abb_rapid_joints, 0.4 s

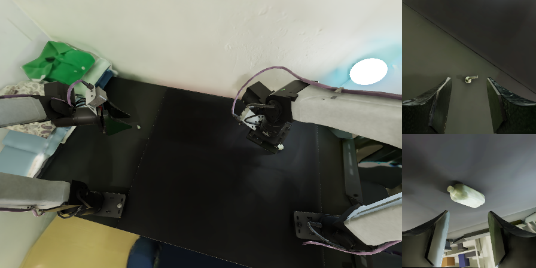R joints 39 108 70 -56 12 -19, 246 -226 49, 6 -21 -98, 85 -51 16, 53. L joints 19 93 41 -26 66 68, 289 313 64, 37 -84 -40, -88 -46 13, 48. Camera 48 1 571, 38 6 -92, 9 -100 -3
T_ROB_R: MoveAbsJ [39.1,108.5,69.7,-56.1,11.8,-18.9], vmax, fine, tool0;
T_ROB_R: g_MoveTo 53.4;
T_ROB_L: MoveAbsJ [18.7,93.3,41.3,-25.9,65.5,68.3], vmax, fine, tool0;
T_ROB_L: g_MoveTo 48.5;

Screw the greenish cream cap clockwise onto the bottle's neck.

T_ROB_R: MoveAbsJ [41.5,106.4,67.4,-57.9,12.4,-49.4], vmax, fine, tool0;
T_ROB_R: g_MoveTo 53.5;
T_ROB_L: MoveAbsJ [20.3,100.1,38.4,-20.1,77.2,78.7], vmax, fine, tool0;
T_ROB_L: g_MoveTo 47.9;
